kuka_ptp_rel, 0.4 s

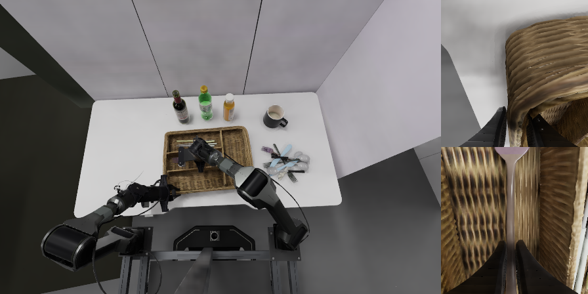R joints 49 134 -102 -5 57 -42, 332 43 39, 11 6 -99, 99 3 11, 7. L joints -21 81 -19 -68 28 -52, 175 140 68, 15 -52 -84, 99 7 13, 17. Camera 29 -39 1012, 35 -1 -94, -2 -100 1

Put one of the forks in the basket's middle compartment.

R: PTP_REL {A1 0.01, A2 0.06, A3 0.00, A4 -0.01, A5 -0.06, A6 0.02}
R: GRIP(0.0)
L: GRIP(7.5)
